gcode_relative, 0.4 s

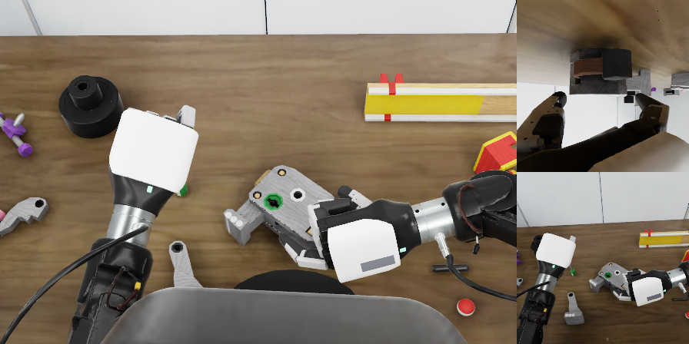R 416 -33 57, 67 55 -50, -64 77 0, 90, tips -5 82 187, -4 192 181, -14 122 115, -33 124 111, -52 127 109. L 495 151 138, 73 3 -68, 62 -43 65, 32, tips 9 116 181, 8 167 177, 17 123 114, 36 124 110, 55 127 108. Camera -5 -6 864, 52 5 -85, 0 -100 -6

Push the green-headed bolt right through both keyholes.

T1 G91 G1 X0.0 Y0.0 Z0.0 A0.0 B0.0 C0.0 S96.6
T2 G91 G1 X-5.8 Y3.6 Z-11.5 A12.6 B-6.4 C-9.4 S31.8
